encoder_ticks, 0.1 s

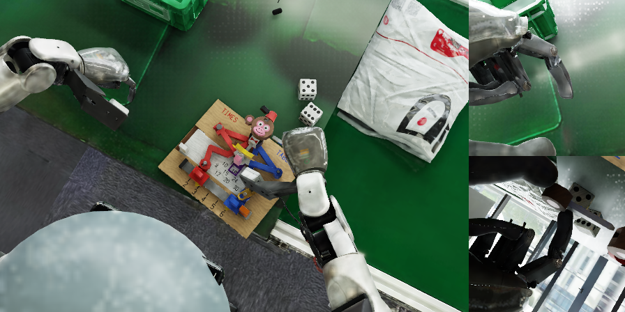R joints -48 -7 69 -52 65 -5 8, 486 -54 75, 45 6 -89, 67 64 38, 23, tips 91 100 104, 39 138 133, 15 103 70, -4 109 76, -20 104 68. L joints -34 49 -34 -93 -24 -47 -6, 375 314 166, -26 -16 -95, -89 43 17, 38, tips 96 -103 97, 41 -149 134, 15 -102 70, -3 -112 70, -17 -107 70. Camera 141 -94 1157, 24 13 -96, 47 -88 0
1505,1965,2832,1451,2784,1988,2141,23,91,100,104,39,138,133,15,103,70,-4,109,76,-20,104,68,1658,2611,1660,985,1770,1516,1974,38,96,-103,97,41,-149,134,15,-102,70,-3,-112,70,-17,-107,70

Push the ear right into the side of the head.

1504,1968,2833,1453,2786,1988,2142,0,91,100,104,39,138,133,15,103,70,-4,109,76,-20,104,68,1658,2611,1660,985,1770,1516,1974,43,96,-103,97,41,-149,134,15,-102,70,-3,-112,70,-17,-107,70
